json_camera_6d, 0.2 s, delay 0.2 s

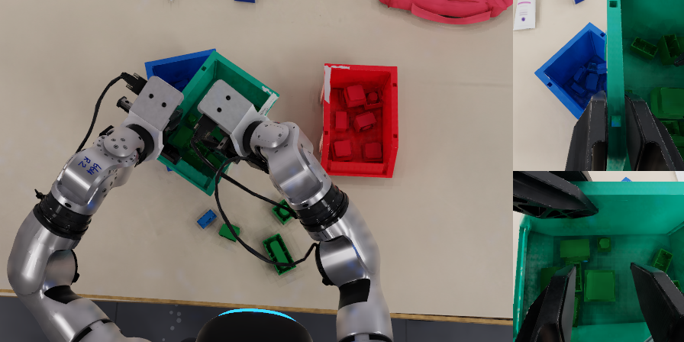R -65 -66 964, -64 -22 74, 56 -79 24, 39. L -120 -88 966, 36 -46 81, 82 57 -5, 11. Camera 1067, 0 -28 -96
{"right": {"position": [-0.065, -0.066, 0.964], "rotation": [-0.534, -0.566, -0.628, 0.556, -0.794, 0.244], "gripper": 0.039}, "left": {"position": [-0.120, -0.088, 0.966], "rotation": [0.435, -0.682, -0.588, 0.824, 0.565, -0.046], "gripper": 0.011}}

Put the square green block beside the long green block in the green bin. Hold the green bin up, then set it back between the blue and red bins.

{"right": {"position": [-0.044, -0.058, 0.922], "rotation": [-0.475, -0.537, -0.697, 0.549, -0.800, 0.243], "gripper": 0.041}, "left": {"position": [-0.120, -0.088, 0.966], "rotation": [0.436, -0.682, -0.587, 0.824, 0.565, -0.045], "gripper": 0.000}}
